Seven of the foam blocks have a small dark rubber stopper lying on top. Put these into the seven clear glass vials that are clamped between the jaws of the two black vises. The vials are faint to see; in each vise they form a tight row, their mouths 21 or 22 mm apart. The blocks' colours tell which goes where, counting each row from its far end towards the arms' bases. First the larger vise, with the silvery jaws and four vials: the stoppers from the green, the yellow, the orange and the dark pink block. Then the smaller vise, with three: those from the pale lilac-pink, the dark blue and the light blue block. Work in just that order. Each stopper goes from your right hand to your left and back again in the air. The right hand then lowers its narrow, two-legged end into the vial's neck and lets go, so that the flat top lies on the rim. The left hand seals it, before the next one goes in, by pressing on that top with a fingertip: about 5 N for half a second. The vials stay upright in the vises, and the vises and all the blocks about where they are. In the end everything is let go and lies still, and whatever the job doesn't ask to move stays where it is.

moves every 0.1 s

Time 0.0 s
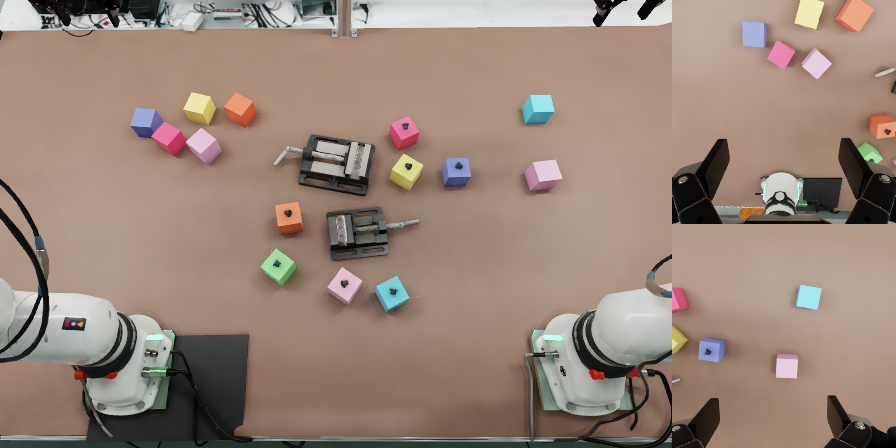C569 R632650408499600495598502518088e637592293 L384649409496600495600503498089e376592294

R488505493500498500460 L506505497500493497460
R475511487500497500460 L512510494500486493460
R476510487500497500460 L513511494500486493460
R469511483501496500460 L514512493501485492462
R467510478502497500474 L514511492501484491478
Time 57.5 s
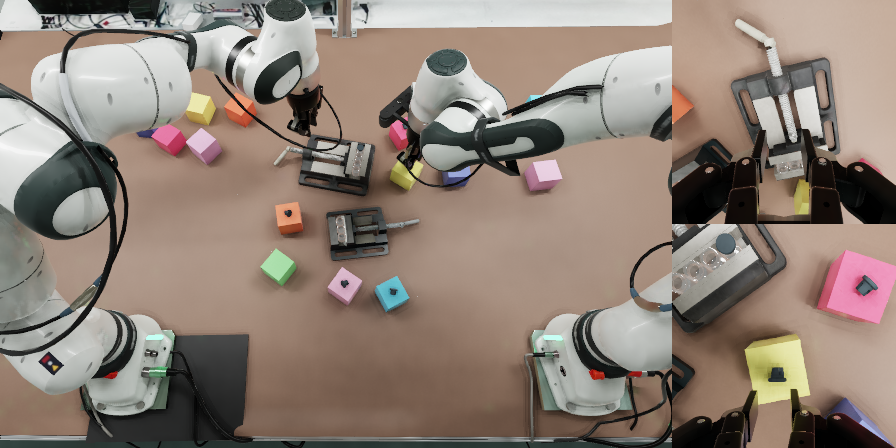C569 R548734382499600501571500570030e619602311 L482719399504600500544498590032e407607313

R501499500 L500503499
R502496499 L501504500
R502495499 L502503501
R503496498 L502502502
R503496498 L502502502
R503496498 L502502503
R503496498 L502502503
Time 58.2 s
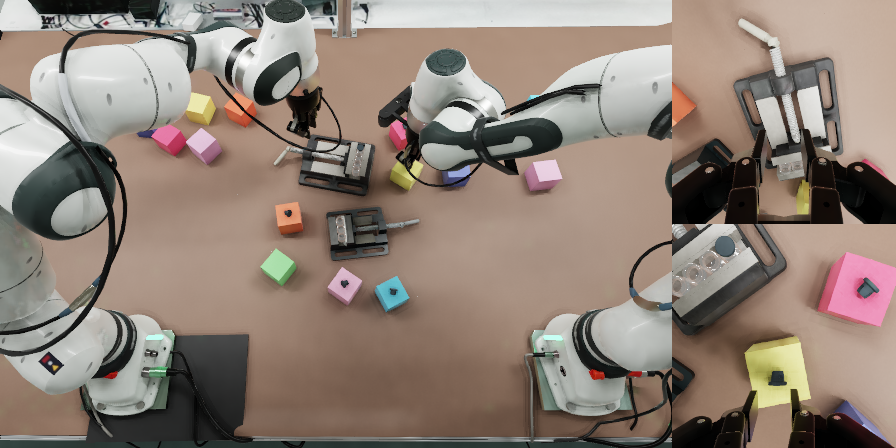C569 R548734383499600501572500570030e619603312 L482720398504600500544498590032e407607313

R503496498 L502501503
R503497498 L502500503
R503498497 L502499503
R503499496 L501499502
R504500496
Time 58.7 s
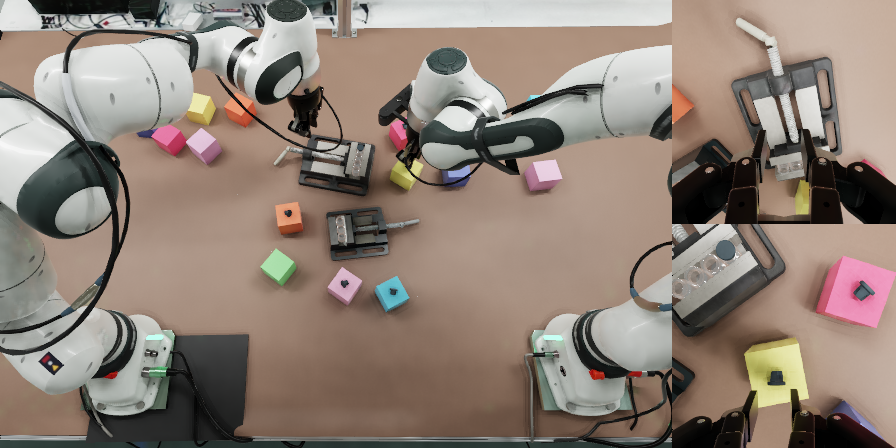C569 R548733383499600501572500570030e619602312 L483720398504600500544498590032e408608313

R503501496
R502501497
R501500498
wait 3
R500507500
R501513500498500499500
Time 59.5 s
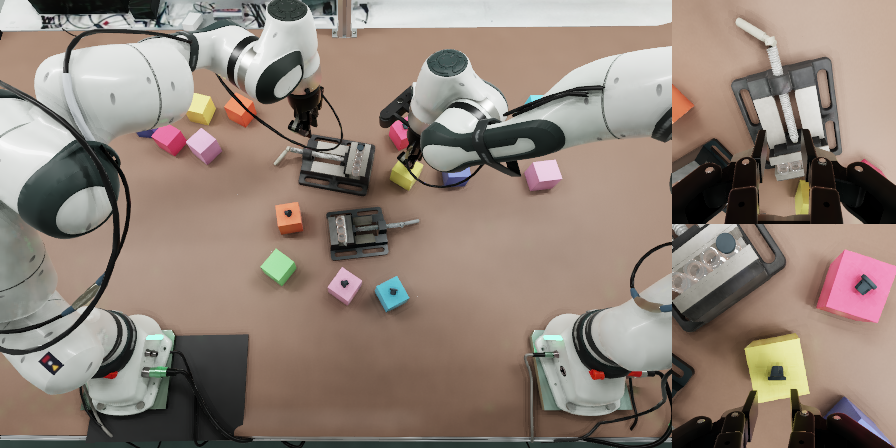C569 R548734382499600501571500570030e619602311 L483720399504600500544499590032e408608314

R501514501
R500517502
R498519504
R497521505
R496520506
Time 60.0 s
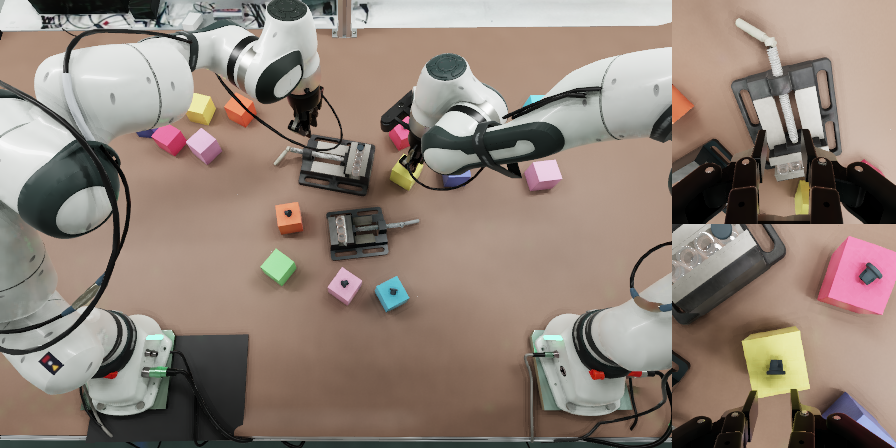C569 R550736381501600500571499570030e619602311 L483720399504600500544499590032e408608314

R495520506
R493520507
R492519507
R492519508
R492518508
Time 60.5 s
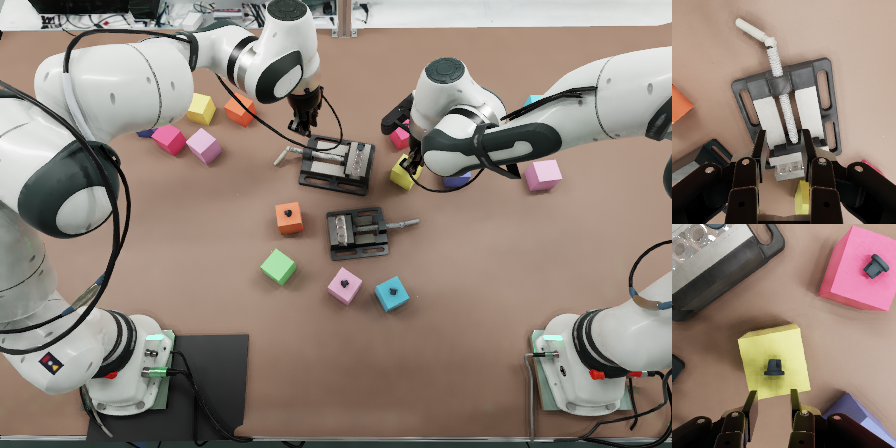C569 R551738380502600499571499570030e619603313 L482720399504600500544499590032e408608314

R492516508
R491515508
R491513507
R491513507
R491512507
R491512507
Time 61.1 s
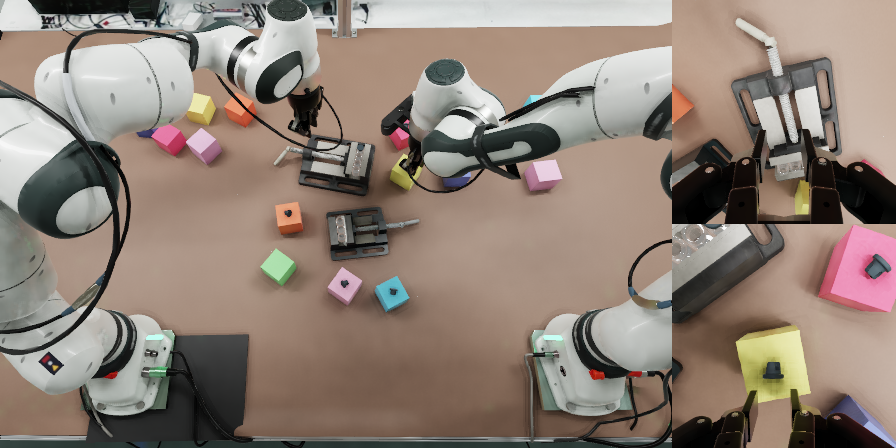C569 R550740381501600499571499570030e619604314 L483720399504600500544499590032e408608314

R492512506
R493509506
R494504505
R496500505
R498497503
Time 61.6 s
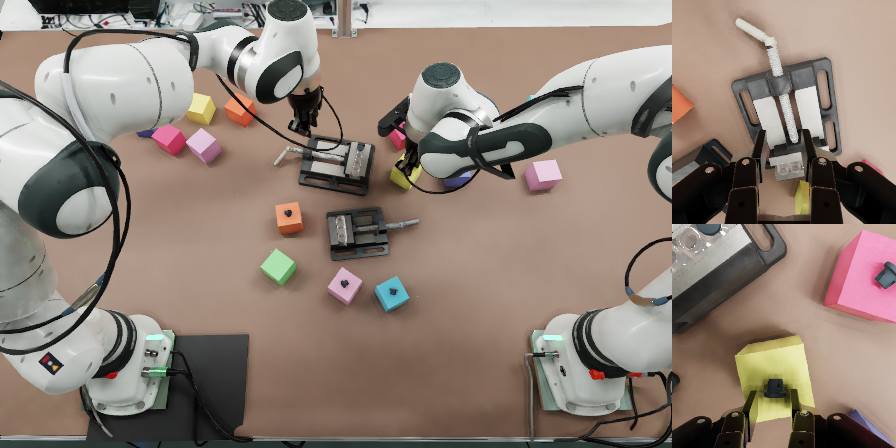C569 R548743382500600499571501570030e617606317 L483720399504600500544499590032e408608314

R500496501
R502497499
R503498498
R503498497
R503498497
R503498497
R503498498
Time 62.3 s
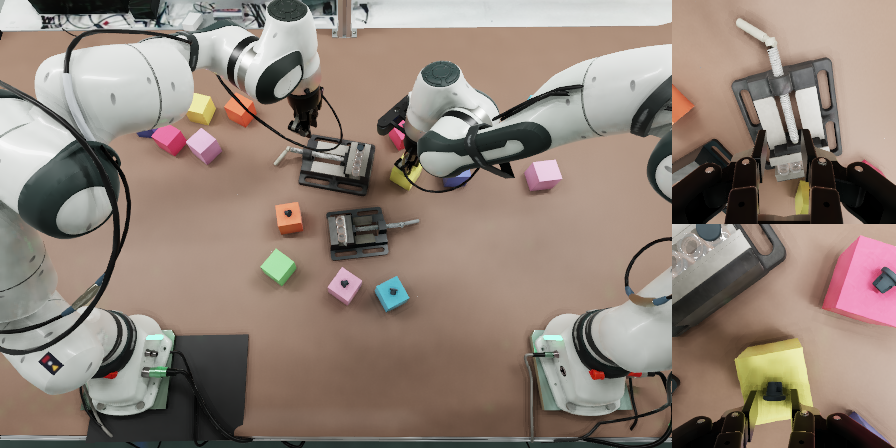C569 R548743383500600499571501570030e617606317 L482720399504600500544499590032e408608314

R502498498
R502498498
R501498499
R501498499
R501498499
R501498499
R501498499
R501498499
R501498499
hold
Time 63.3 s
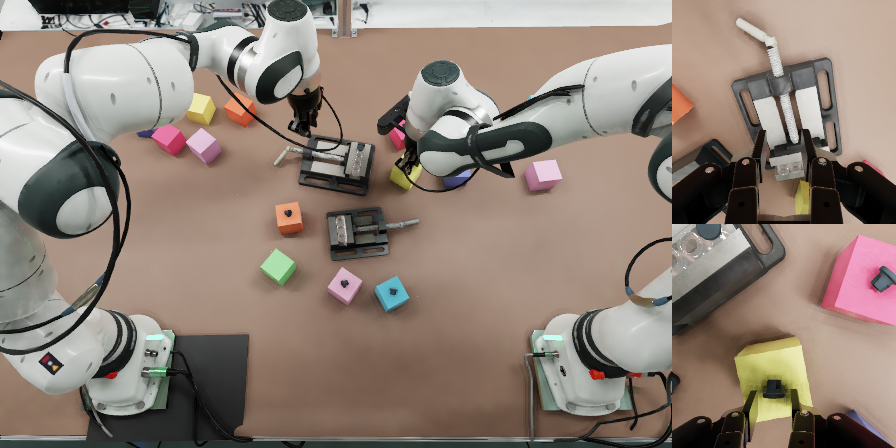C569 R548742383500600500571500570030e617606317 L482720399504600500544499590032e408608314

hold
R501501498
R501501498
R501501498 L498498497501504493500
L496496494502508486500
L493494492502511480500
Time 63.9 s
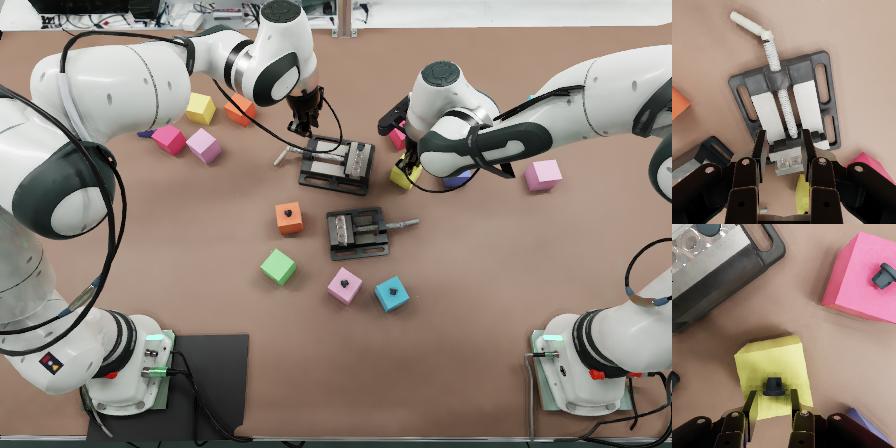C569 R549742382501600499571500570030e617606316 L483720398511599500546495588032e406607312

L488493490503513478500
R499500501501501500485 L486491489504513477500
R499500501501501500485 L487491489505513477500
R499500501501501500486 L489491488506513477500
L490491489507513478500
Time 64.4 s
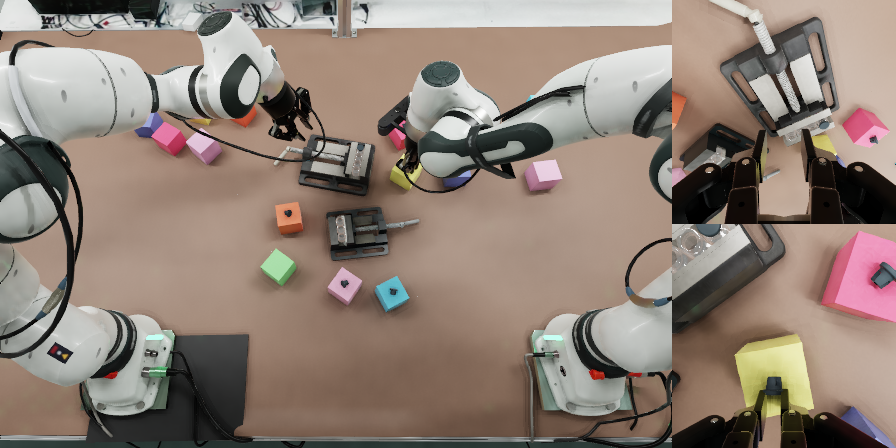C569 R549742382501600499572500570015e617605316 L480718394539592499555478580032e396600309

R499486501500502502500 L490491490509512478500
R499471501500504503500 L491491492510512478500
R499471500500504503500 L493492495508508485500
R490467497499509505500 L493492496508507486500
R481466494498513508500 L495491497508507485500
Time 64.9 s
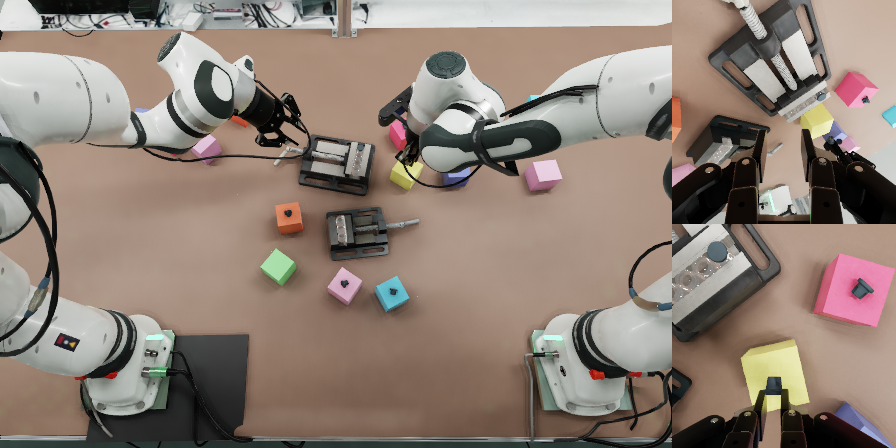C569 R547734384498600502575500566015e619603312 L477716391560580500556459572032e391598306

R478471493497514508500 L497491497508507486500
R470477493496515509500 L495491496508508485500
R464481494495517510500 L496489494508508484500
R462486496495516510500 L497487495507507484500
R455487499495516511500 L497487494508507484500
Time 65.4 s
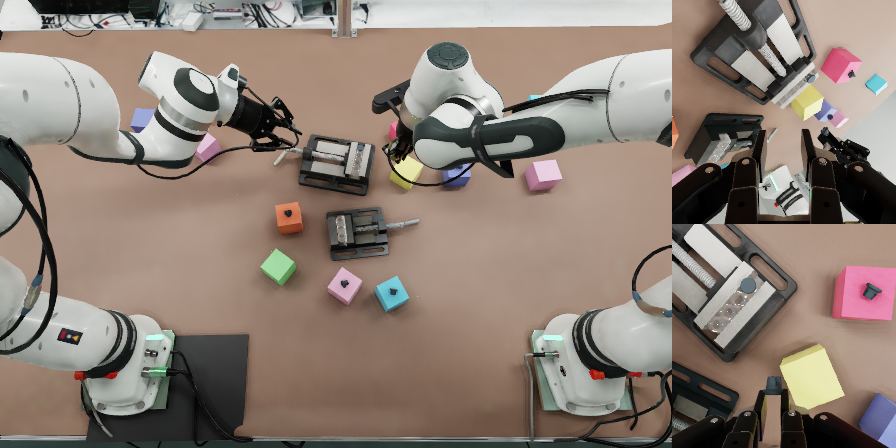C569 R537726381489599502586509551015e618600308 L475715389573568501552443564032e388597305

R449486501496517512500 L497486494508507483500
R450488502495516512500 L498486494508507484500
R447489502495516513500 L498486494509506483500
R445490502493517513500 L498486494510506482500
R447492504493516512500 L499487495510505483500
